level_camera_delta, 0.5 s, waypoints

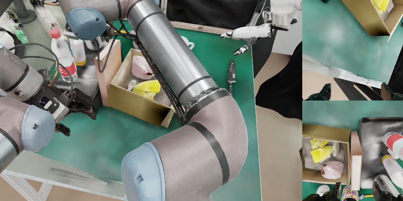R -155 538 692, 13 91 40, -95 0 30, 59. L -169 601 381, 53 85 -3, 83 -51 24, 87. Camera 888, 3 78 62, 100 -3 0

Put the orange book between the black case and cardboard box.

R500496498500500500499 L500500500
